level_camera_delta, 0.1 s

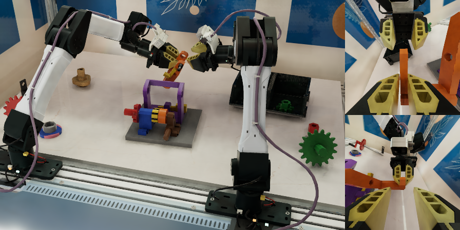R 63 581 1319, -88 21 43, 34 -36 87, 43. L 15 615 1353, 93 27 -26, -35 35 -87, 12. Camera 756, 0 52 85, 100 0 0

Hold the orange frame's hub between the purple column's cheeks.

R499502502499501500501 L500500500500500500488
